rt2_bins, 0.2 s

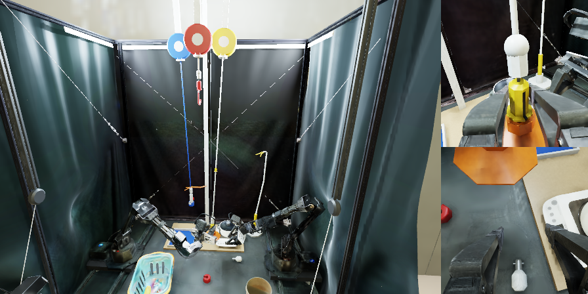R 57 -154 143, 16 78 -60, 99 -16 5, 50. L 44 -59 237, 89 -46 3, -46 -89 -2, 20. Camera -999 -168 1026, 96 6 -28, 6 -100 1

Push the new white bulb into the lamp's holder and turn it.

0 126 117 119 100 133 116 45 128 128 128 128 128 128 255
